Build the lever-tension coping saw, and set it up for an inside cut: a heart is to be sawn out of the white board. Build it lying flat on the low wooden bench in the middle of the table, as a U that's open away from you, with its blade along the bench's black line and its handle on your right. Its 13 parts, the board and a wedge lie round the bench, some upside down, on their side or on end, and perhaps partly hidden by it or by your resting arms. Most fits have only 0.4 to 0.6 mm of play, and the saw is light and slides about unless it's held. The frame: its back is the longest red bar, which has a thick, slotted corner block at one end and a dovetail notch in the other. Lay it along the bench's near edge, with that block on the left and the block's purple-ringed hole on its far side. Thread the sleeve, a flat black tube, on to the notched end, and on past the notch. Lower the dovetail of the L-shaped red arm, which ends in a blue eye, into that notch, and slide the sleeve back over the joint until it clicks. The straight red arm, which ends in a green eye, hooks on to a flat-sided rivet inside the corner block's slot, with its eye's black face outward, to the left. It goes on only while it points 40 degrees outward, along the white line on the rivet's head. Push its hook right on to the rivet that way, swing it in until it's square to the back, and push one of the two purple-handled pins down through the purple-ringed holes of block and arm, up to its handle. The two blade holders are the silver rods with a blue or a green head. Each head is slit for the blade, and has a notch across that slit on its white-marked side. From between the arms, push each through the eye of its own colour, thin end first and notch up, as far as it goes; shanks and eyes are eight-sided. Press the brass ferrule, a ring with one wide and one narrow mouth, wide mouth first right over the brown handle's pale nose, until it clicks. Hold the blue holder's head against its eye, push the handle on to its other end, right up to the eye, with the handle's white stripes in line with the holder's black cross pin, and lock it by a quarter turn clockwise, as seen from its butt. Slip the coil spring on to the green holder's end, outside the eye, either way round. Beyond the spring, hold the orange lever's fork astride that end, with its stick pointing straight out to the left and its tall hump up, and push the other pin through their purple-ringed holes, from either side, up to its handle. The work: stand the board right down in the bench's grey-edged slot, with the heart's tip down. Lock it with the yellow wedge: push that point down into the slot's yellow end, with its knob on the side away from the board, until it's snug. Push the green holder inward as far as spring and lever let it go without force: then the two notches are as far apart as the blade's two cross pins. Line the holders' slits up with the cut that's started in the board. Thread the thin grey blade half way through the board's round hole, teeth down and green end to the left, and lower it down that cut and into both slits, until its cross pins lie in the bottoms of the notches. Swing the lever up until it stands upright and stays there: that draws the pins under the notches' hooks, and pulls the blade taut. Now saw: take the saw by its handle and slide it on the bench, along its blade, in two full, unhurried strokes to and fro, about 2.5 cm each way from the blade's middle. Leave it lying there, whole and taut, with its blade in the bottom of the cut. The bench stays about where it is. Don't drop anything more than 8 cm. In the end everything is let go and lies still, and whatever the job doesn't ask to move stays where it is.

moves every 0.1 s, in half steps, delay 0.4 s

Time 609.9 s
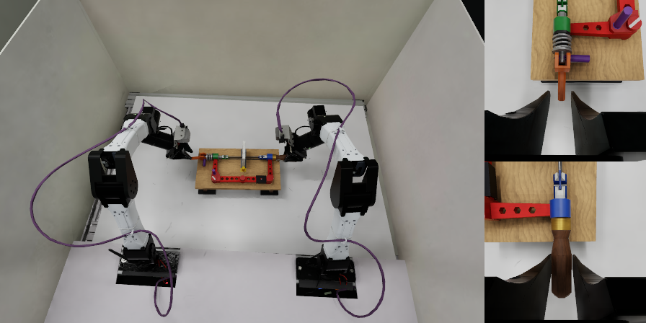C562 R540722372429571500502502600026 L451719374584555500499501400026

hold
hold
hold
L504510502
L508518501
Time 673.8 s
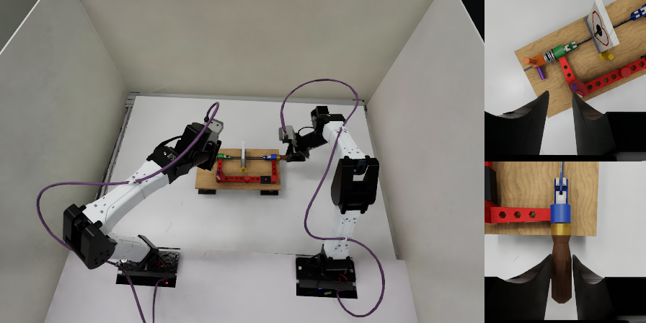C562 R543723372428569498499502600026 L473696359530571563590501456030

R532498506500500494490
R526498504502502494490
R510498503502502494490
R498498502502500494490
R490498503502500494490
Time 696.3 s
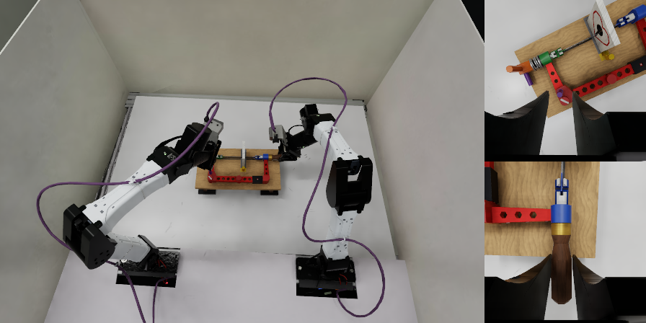C562 R535722372429571497498503600026 L473696359530571563590501456030

R538498505
R531498508
R525498508
R519498509
R517498509
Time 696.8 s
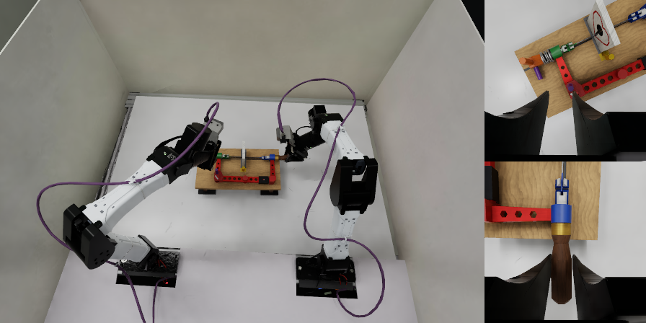C562 R541722371429571497499503600026 L473696359530571563590501456030

R513498509
R511498509
R503500510
R497500510
R491500511
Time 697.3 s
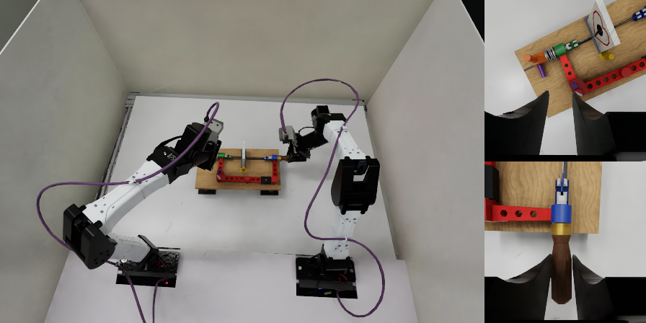C562 R543722371430571497498502600026 L473696359530571563590501456030

R489500511
R487500511
R481500511
R477500512
R477500512
R479500510
R481500509
R482502507
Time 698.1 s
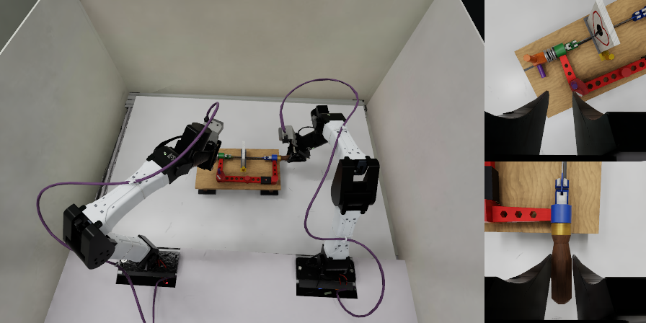C562 R543722371430571497499503600026 L473696359530571563590501456030

R484500507
R484500507
R486500507
R486502507
R488502507
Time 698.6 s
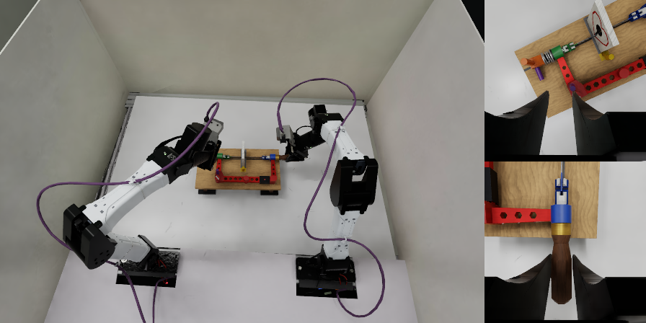C562 R541722372430572498499503600026 L473696359530571563590501456030

R490502505
R494502504
R496502504
hold
hold
hold
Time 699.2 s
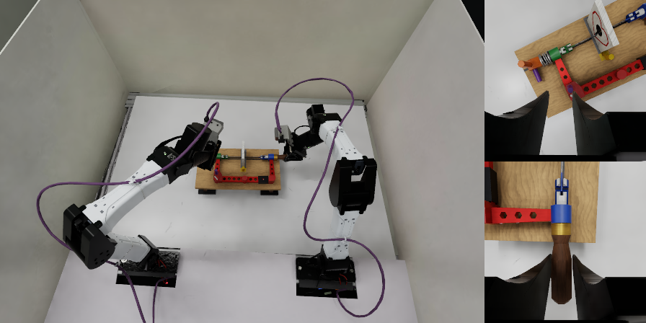C562 R540722372430572498498502600026 L473696359530571563590501456030

R498502502498500502519
R498502502498500502519
R498502502500500502517
R504508500
R506512500
R508512497
R506512498
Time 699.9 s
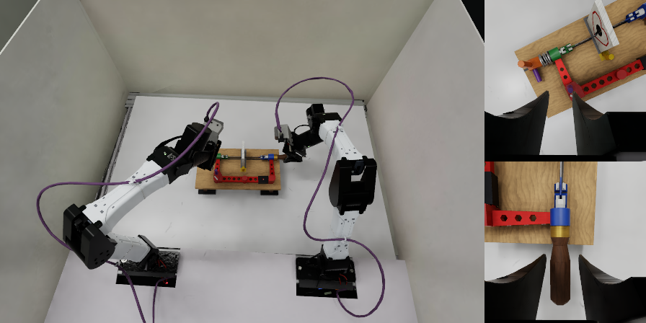C562 R539721373429570498498501600043 L473696359530571563590501456030

R506510498
R506508498
R508502497
R510498495
R516486495
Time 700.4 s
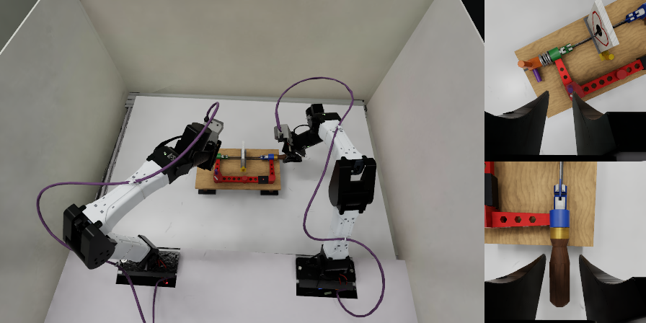C562 R538722373429570498498501600044 L473696359530571563590501456030

R520476497
R526458498
R530440498
R536430499
R540428493
R535436487
R531446486
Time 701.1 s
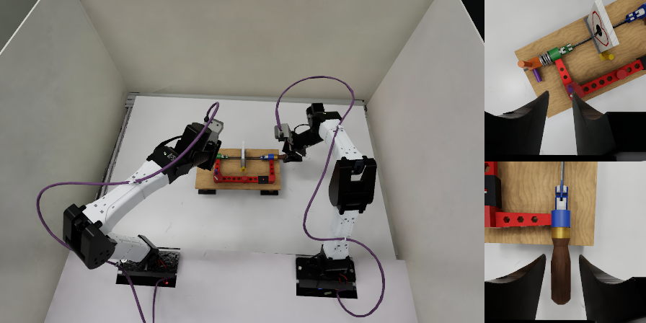C562 R539719373429570497498502600044 L473696359530571563590501456030

R525464484494498496500
R521476484494498496500
R517486485494498496500
R515490489
R514490493
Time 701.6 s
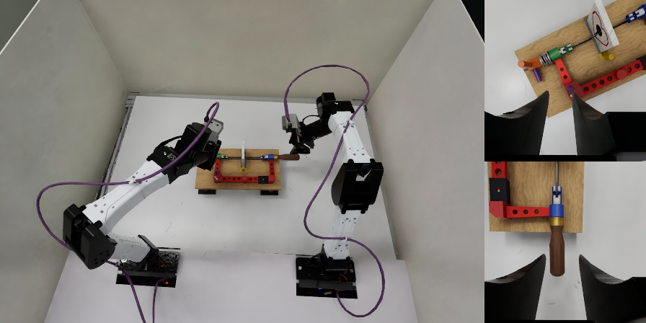C562 R544707374429570500499499600044 L473696359530571563590501456030

R514492495
R514492497
R514492497
R514492499
R510496497
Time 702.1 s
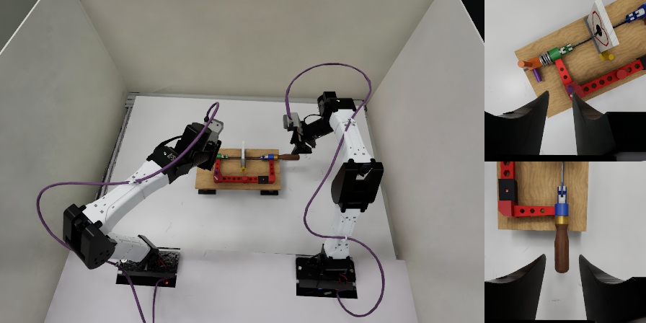C562 R544706373429570497499503600044 L473696359530571563590501456030

R506500498
hold
hold
hold
hold
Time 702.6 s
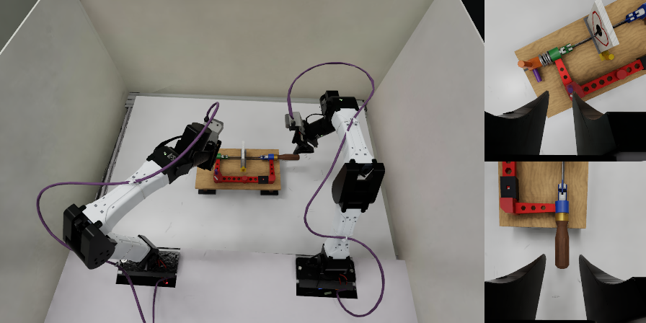C562 R546705373429571497498502600044 L473696359530571563590501456030

hold
hold
hold
hold
hold
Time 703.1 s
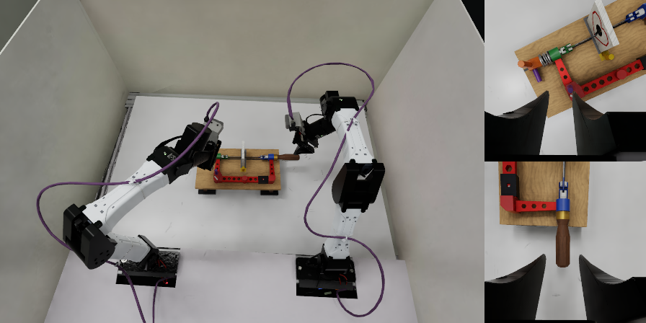C562 R546705372430571497498502600044 L473696359530571563590501456030

hold
hold
hold
hold
hold
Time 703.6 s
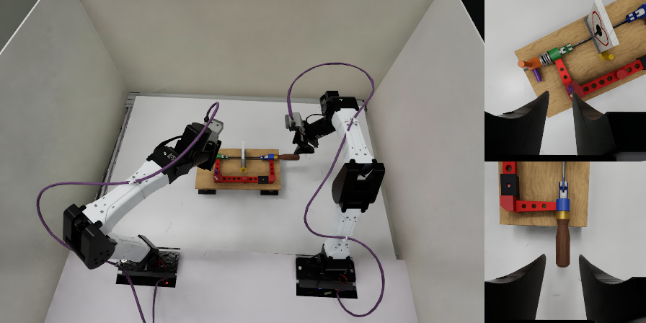C562 R546705372430571497498502600044 L473696359530571563590501456030

hold
hold
hold
hold
hold
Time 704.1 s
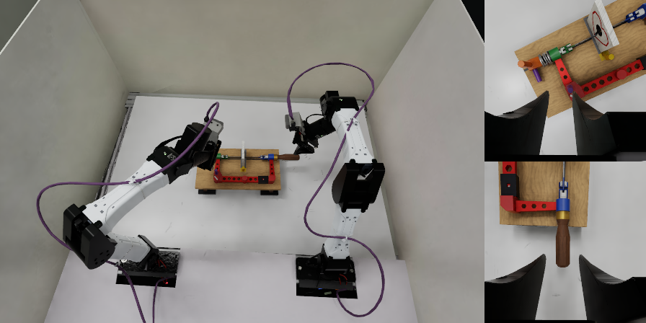C562 R546705372430571497498502600044 L473696359530571563590501456030

done
